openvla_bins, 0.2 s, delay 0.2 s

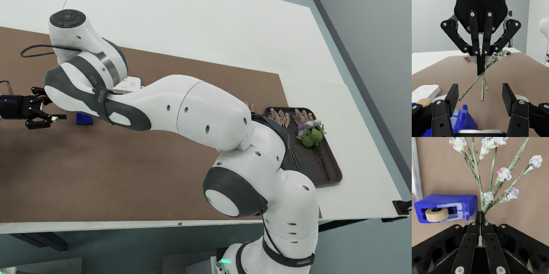R -383 -97 798, -28 43 85, 16 90 -40, 3. L -452 -92 786, 95 -2 31, 15 90 -41, 62. Camera 851, 27 -50 -82

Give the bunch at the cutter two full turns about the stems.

128 128 128 128 128 128 1 128 128 128 129 129 128 55
